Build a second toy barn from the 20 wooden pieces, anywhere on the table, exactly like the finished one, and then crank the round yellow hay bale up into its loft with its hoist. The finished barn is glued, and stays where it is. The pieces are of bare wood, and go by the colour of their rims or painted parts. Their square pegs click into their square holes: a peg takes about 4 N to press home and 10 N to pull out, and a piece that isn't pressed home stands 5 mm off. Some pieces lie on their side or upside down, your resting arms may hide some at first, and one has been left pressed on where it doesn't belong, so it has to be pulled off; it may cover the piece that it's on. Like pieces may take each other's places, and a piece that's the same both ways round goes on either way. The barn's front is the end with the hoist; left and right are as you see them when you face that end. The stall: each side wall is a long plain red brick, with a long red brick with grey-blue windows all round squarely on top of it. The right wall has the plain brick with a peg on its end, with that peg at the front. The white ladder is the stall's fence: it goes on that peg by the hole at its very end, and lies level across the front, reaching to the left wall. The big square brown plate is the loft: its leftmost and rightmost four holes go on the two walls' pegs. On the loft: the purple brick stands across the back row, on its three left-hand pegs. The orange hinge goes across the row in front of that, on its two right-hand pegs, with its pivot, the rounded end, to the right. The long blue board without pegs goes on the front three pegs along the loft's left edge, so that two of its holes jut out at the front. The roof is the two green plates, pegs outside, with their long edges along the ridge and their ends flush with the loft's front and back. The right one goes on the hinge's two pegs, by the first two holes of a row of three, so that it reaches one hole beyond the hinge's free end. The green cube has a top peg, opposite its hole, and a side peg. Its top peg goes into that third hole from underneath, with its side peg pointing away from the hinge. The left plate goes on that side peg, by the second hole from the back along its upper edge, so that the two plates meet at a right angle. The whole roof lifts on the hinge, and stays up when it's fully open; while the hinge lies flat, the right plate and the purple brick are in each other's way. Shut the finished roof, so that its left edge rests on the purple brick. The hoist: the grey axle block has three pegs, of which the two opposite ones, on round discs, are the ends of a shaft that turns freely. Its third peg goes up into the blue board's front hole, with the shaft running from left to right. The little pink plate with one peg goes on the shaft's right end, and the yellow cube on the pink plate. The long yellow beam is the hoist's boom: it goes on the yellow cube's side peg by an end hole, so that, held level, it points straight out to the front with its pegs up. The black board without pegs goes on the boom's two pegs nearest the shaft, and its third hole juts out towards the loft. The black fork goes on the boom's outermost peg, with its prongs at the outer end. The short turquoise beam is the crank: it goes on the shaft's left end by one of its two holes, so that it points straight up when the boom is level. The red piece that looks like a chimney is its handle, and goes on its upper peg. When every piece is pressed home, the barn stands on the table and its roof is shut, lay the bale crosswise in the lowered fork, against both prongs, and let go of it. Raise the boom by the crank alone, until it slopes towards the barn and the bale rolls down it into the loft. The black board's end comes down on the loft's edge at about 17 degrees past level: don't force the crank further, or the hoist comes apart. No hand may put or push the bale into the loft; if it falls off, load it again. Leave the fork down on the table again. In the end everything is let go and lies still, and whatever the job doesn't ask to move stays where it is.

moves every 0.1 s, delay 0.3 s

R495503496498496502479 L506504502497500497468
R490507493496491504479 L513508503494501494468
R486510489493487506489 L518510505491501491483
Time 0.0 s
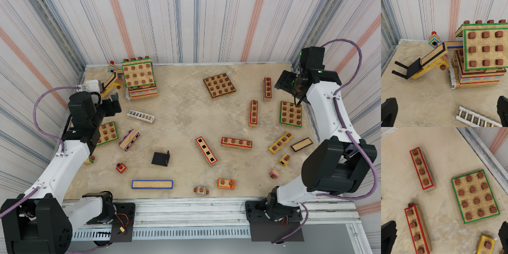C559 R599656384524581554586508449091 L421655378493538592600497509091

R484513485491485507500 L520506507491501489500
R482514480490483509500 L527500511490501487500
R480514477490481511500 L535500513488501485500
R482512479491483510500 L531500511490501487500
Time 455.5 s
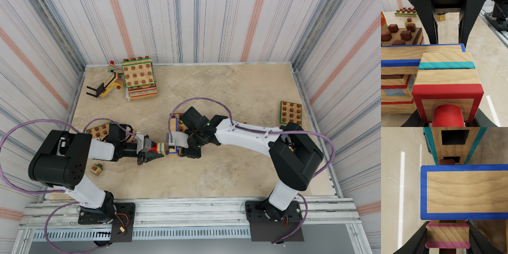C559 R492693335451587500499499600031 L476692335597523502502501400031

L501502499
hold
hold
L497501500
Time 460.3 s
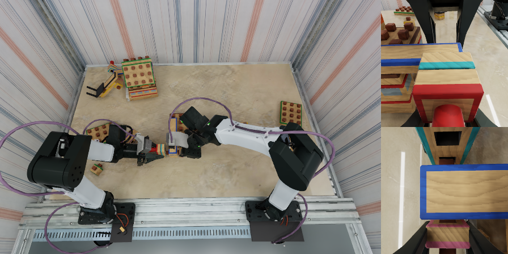C559 R492693335451587500499499600031 L476692334597524502502502400030

L498502500499499500490
L498501499
L498501499
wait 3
L501500500
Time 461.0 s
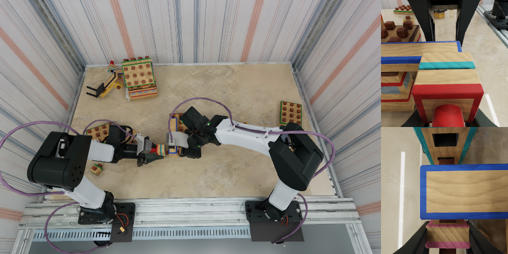C559 R492693335451587500499499600031 L476693334597524502502501400030

L503501500
L503501500
L502500501
L502499501
L502499501
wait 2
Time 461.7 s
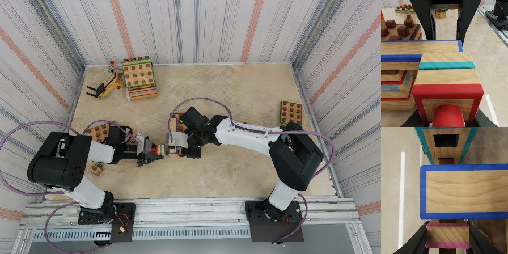C559 R492693335451587500499499600031 L476693334597524503504500400030

hold
hold
hold
hold
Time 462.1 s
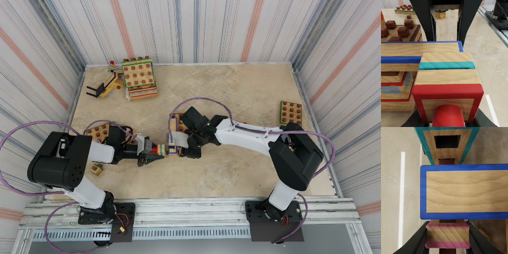C559 R492693335451587500499499600031 L476693334597524503503501400030

hold
L500501500
hold
hold
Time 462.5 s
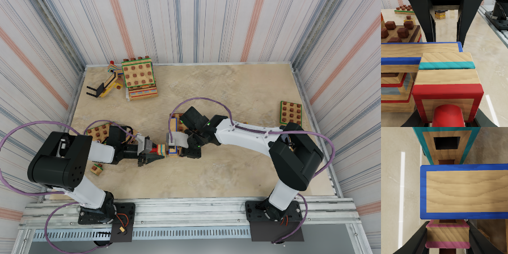C559 R492693335451587500499499600031 L476693334597524503503501400030

hold
hold
L501500500
L503500500
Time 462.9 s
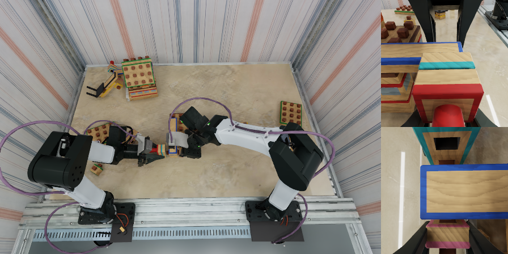C559 R492693335451587500499499600031 L476693334597524503503501400030

L503500500
hold
hold
hold
hold
